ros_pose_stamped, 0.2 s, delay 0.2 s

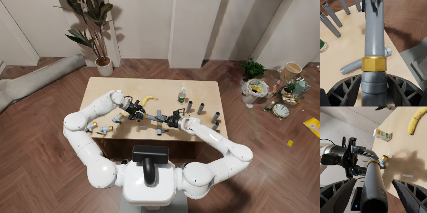R 422 -13 201, 33 90 -30, 22 -38 -90, 60. L 465 101 163, -5 -66 -75, -94 29 -19, 40. Camera -153 -35 1273, 54 1 -84, 6 -100 2
right_pose: {position: {x: 0.4217, y: -0.0126, z: 0.2006}, orientation: {x: -0.807, y: 0.000, z: -0.202, w: 0.555}}
right_gripper: {position: 0.0599}
left_pose: {position: {x: 0.4650, y: 0.1007, z: 0.1626}, orientation: {x: 0.528, y: -0.772, z: 0.277, w: 0.221}}
left_gripper: {position: 0.0401}

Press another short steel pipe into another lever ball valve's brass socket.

right_pose: {position: {x: 0.4219, y: -0.0129, z: 0.2023}, orientation: {x: -0.728, y: -0.347, z: -0.419, w: 0.416}}
right_gripper: {position: 0.0598}
left_pose: {position: {x: 0.4652, y: 0.1009, z: 0.1626}, orientation: {x: 0.528, y: -0.772, z: 0.278, w: 0.221}}
left_gripper: {position: 0.0221}
